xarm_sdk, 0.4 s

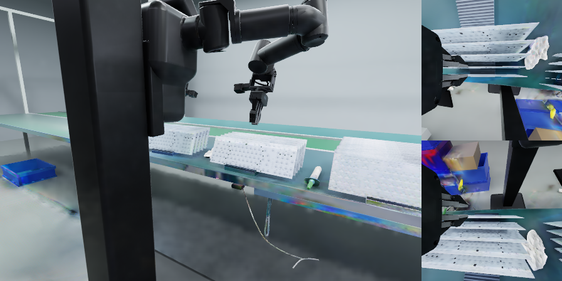R 253 -269 202, -41 1 -91, 91 -3 -41, 20. L 321 255 175, -39 -3 -92, -92 -7 39, 19. Camera -649 -621 321, 83 52 -21, 54 -84 0
right.set_servo_cartesian([252.7, -268.6, 202.5, -155.9, 0.0, 88.2])
right.set_gripper_position(156)
left.set_servo_cartesian([320.6, 254.7, 175.1, 156.8, 0.2, -85.4])
left.set_gripper_position(150)

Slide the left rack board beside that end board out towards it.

right.set_gripper_position(161)
left.set_servo_cartesian([321.7, 255.6, 198.1, 157.0, 0.3, -85.4])
left.set_gripper_position(156)
